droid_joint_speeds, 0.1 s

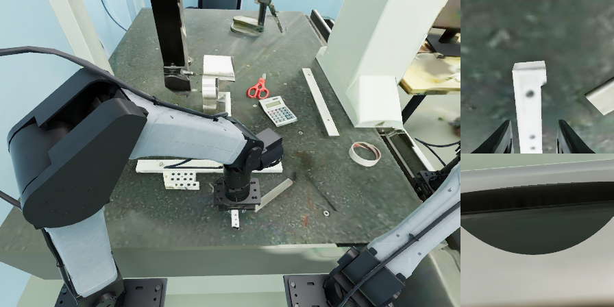R joints -55 133 91 -48 0 38, 239 -575 -48, 0 1 -100, -100 6 0, 45. L joints -54 105 65 -49 0 -54, 189 -28 26, 0 -2 -100, 0 -100 2, 34. Camera -84 5 559, 65 -3 -76, -3 -100 2

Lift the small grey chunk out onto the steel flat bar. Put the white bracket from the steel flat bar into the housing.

[0.00, -0.01, -0.02, 0.01, 0.00, 0.00, 0.54, 0.00, 0.00, 0.00, 0.00, 0.00, 0.01, 0.65]
